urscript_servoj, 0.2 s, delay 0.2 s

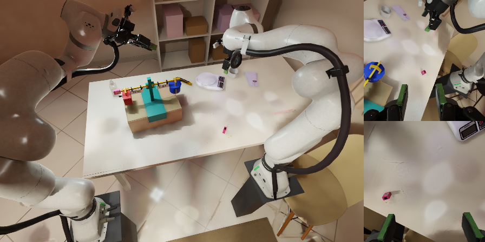R joints 10 -5 0 -117 -2 112 -24, 522 -398 333, 0 -3 -100, 59 -81 2, 85. L joints -15 -5 -13 -101 -55 118 42, 484 37 567, 2 -82 -58, -77 -38 51, 38. Camera -306 84 1084, 57 -13 -81, -23 -97 0
servoj([0.1730, -0.0873, -0.0043, -2.0465, -0.0265, 1.9568, -0.4222]) # right
rq_move(2) # right
servoj([-0.2558, -0.0821, -0.2316, -1.7662, -0.9588, 2.0520, 0.7281]) # left
rq_move(143) # left

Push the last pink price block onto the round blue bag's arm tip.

servoj([0.1707, -0.0945, -0.0084, -2.0479, 0.0046, 1.9538, -0.4173]) # right
rq_move(1) # right
servoj([-0.3093, -0.1917, -0.3169, -1.8964, -0.9121, 2.2439, 0.6241]) # left
